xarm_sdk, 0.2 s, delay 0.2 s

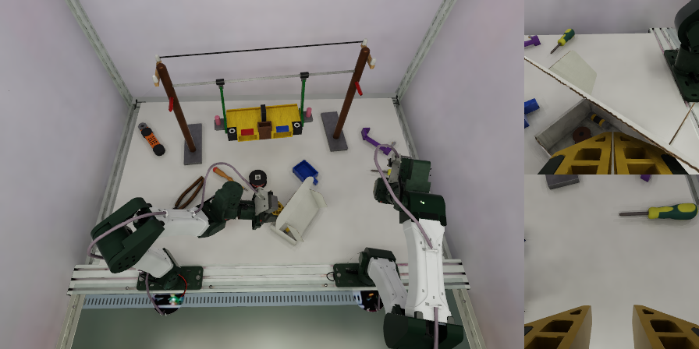R 205 -346 197, 58 -13 -80, -20 -98 1, 24. L 166 -45 128, 5 -96 -27, -100 -4 -3, 0. Camera -172 10 950, 50 0 -87, -1 -100 -1
right.set_servo_cartesian([205.1, -345.5, 196.8, 179.6, -36.6, -11.5])
right.set_gripper_position(222)
left.set_servo_cartesian([165.8, -44.7, 128.1, -173.2, -74.2, -94.3])
left.set_gripper_position(0)

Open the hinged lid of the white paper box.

right.set_servo_cartesian([212.7, -345.2, 214.3, 179.9, -40.0, -10.7])
right.set_gripper_position(219)
left.set_servo_cartesian([164.4, -45.1, 114.0, -178.4, -72.2, -88.5])
